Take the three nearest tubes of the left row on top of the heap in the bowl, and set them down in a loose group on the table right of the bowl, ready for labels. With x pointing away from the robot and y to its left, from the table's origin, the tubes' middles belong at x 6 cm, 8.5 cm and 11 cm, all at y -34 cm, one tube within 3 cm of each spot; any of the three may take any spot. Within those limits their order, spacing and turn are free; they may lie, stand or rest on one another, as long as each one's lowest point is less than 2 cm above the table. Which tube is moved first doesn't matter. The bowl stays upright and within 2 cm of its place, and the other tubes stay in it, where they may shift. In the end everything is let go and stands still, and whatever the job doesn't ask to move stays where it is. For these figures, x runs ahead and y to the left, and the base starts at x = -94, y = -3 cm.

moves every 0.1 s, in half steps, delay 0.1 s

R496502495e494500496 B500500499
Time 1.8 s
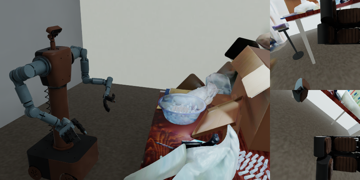C521 R407735637572569500509491599145e318705676 L448757840588547506501510401147e376709881 E500530

R488500483e484500484 L501502504
R471504463500498500500e466502469 L501502504
R456504443e447500456
R440498429500498500500e433494446 L501500504
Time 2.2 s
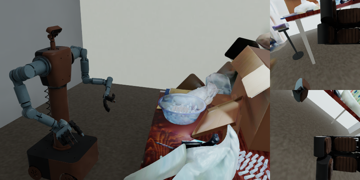C521 R402737631571570500509491599145e312704671 L448757840588547506502510401147e376709881 E500530

R430488422499496503500e420484436 L501500504
R426472417496494501500e411472429
R426452417494492500500e406458426
R428432423492488501500e402442423
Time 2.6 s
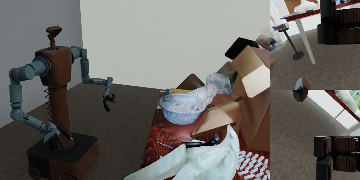C521 R386733614570572502506492600144e294700657 L448757840588547506501510401147e376709881 E500530

R440414440490482501500e405424424
R454396456488476502500e414410428
R471386478488472502500e426398432
R489382504488470502500e444392439
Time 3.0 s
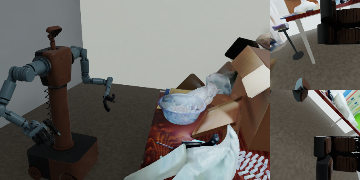C521 R373714602568573507491499600144e275683642 L448757840588547506501511401147e376709881 E500530

R503384528489466504500e459388446
R515392550489462506500e472386455
R523404566491462505500e487394462
R524418576494464506500e500404468
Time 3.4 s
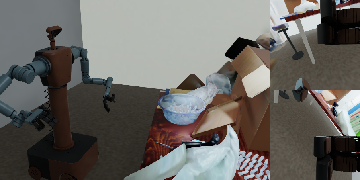C521 R374691609562577518466506594144e266659631 L448757840588547506501511401147e376709881 E500530

R523434579496468508500e507416477
R518452572498472507500e511434483
R515466556497480503500e511454488
R510480535499488503500e510476492
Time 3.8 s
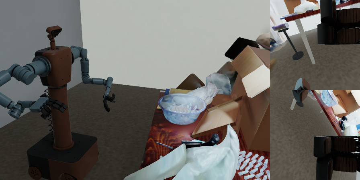C521 R378678624552580528446506584144e267643626 L448757840588547506501511401147e376709881 E500530

R505490515500494500500e501490497
R502496506
R501496504
R501496504
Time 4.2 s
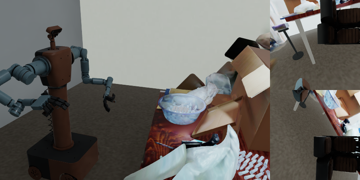C521 R379677627550581529443506582144e268640625 L448757840588547506501511401147e376709881 E500530

R501496504
R501496504
hold
B505501502
B510501505
B515502507
B518502508
B519503509
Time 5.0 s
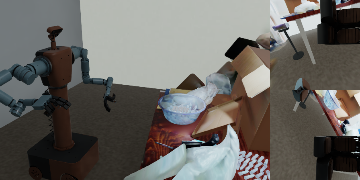C521 R382677627550581530442506581144e271640624 L450757840588547507502511401147e377709881 E500530

B519503509
B519503509
B519503509
B519503509
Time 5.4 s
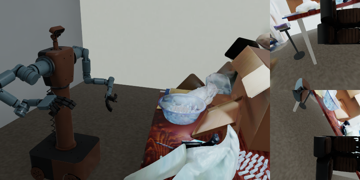C521 R390677627550581531441506580144e279640622 L453757841588547508504511401147e380709880 E500530

B519503509
B519503509
B519503509
B519503509
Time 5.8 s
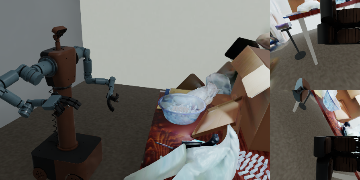C521 R397677627549581532439506579144e286640620 L457757842588547510505511401147e383709880 E500530

B519503509
B519503509
B519503509
B519503509
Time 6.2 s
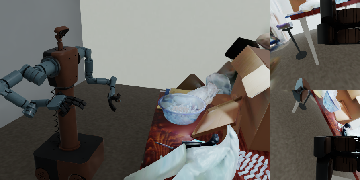C521 R404677627549581533438506578144e294640618 L461757843588547511507511401147e386709880 E500530

B519503510
B519503510
B519503509
B519503509
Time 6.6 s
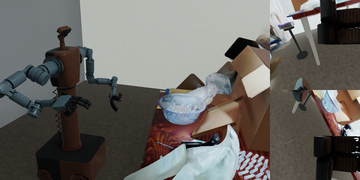C521 R412677627548581534437506577144e302640617 L464757844587547513509511401147e389709880 E500530

B520503509
B520503509
B520503509
B519503509
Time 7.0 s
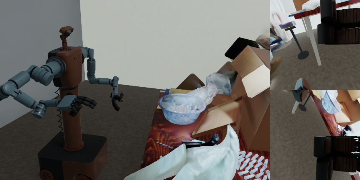C521 R420677628548581534435506576144e309640615 L468757846587547514511511401147e392709880 E500530

B519503509
B519503510
B519503510
B519503509
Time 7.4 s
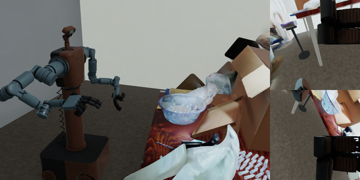C521 R427677628547581535434506575144e317640614 L472757847587547516512511401147e395709880 E500530

B519503509
B519503509
B519503509
B519503509
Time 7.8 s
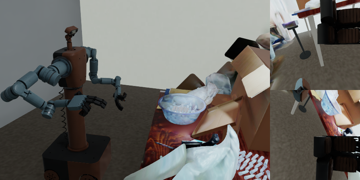C521 R434677629546581536433506574144e325640612 L475757849587547517514511402147e398709880 E500530

B519503509
B519503510
B519503510
B519503509
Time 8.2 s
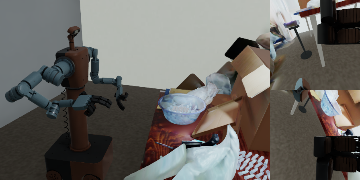C521 R442677630546581537431506572144e332640611 L479757850586547519516511402147e401709880 E500530

B519503509
B519502509
B519502509
B519502509
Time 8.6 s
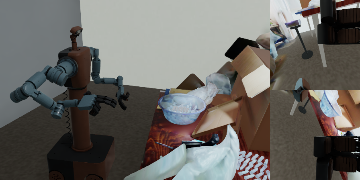C521 R449677631545581538430506571144e340640610 L482757852586547521518511402147e404709880 E500530

B519503509
B519503510
B519503509
B520503509
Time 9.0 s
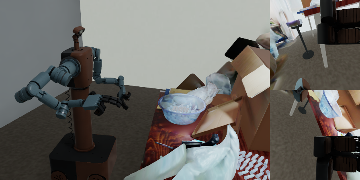C521 R457677632544581538429506570144e348640609 L486757853585547522519511402147e407709880 E500530

B520503510
B520503510
B519503509
B519503509
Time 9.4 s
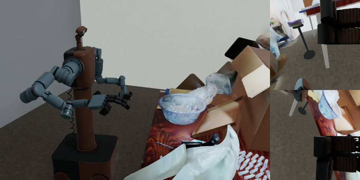C521 R464677633544581539428506569144e356640609 L490757855585547524521511403147e410709881 E500530

B519503509
B519503509
B519503510
B519503510
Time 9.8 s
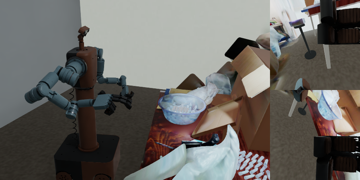C521 R471677634543581540426506567144e364640608 L493757857585547525523511403147e413709881 E500530

B519502509
B519502509
B519502509
B520503509
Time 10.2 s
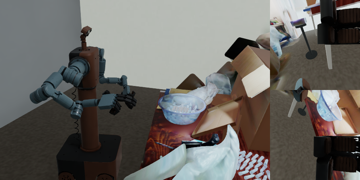C521 R479677636542581541425506566144e371640608 L496757858584547527525511404147e416709881 E500530

B520503509
B520503509
B519503509
B519503510
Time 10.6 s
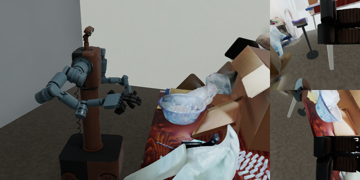C521 R486677637542581541424506565144e379640607 L500757860584547528526511404147e419709882 E500530

B519503510
B519503510
B519503509
B519502509
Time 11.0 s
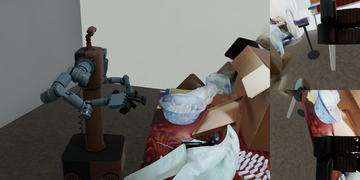C521 R494677639541581542423506563144e387640607 L503757862583547530528511405147e422709883 E500530

B519502509
B519502509
B519503509
B520503509
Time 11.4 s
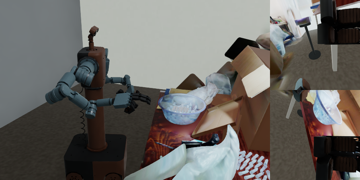C521 R501677641540581543422506562144e395640607 L506757864583547531530511405147e425709883 E500530

B520503509
B520503509
B514502507
B509501504
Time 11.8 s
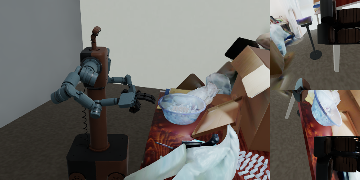C521 R508677643539581544421506561144e402640607 L510757866582547532531511406147e428709884 E500530

hold
hold
hold
hold
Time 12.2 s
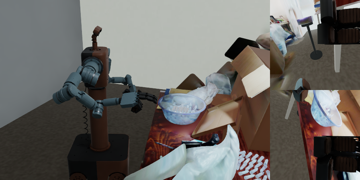C521 R510677643539581544420506560144e405639607 L510757867582547533532511406147e429709884 E500530

R502502496e500498500
R506508484494502506500e506484498
R512514468486504512500e512466498
R517514452482504516500e520450498
R523514440476506518500e530434500
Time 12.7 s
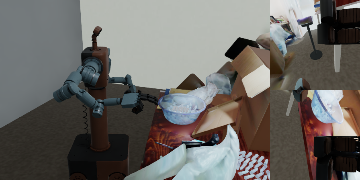C521 R512678639535586538421505561144e407634607 L510757867582547533532511406147e429709884 E500530

R529510432472508520500e542424505
R539496427470506522500e548414511
R547486429468506522500e564404521
R555480439466506523500e574408531
